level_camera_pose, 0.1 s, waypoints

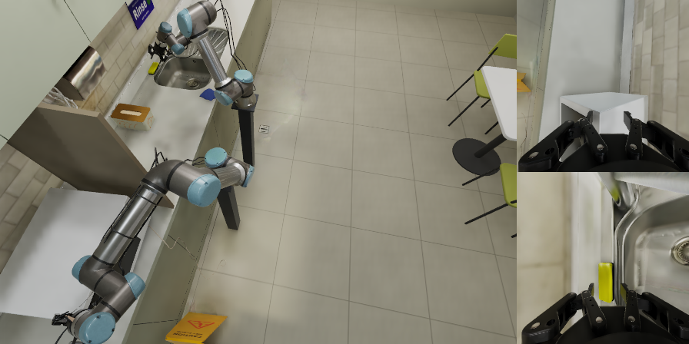R -751 1211 1614, -52 85 10, 83 53 -16, 58. L -637 999 -22, -70 71 7, -70 -71 7, 66. Camera 1293, 0 87 49, 100 0 0
R312803654448585510583553484058 L341750245430571507430429507066

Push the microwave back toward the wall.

R312803654449585511584553484058 L339750245430571507430429507066
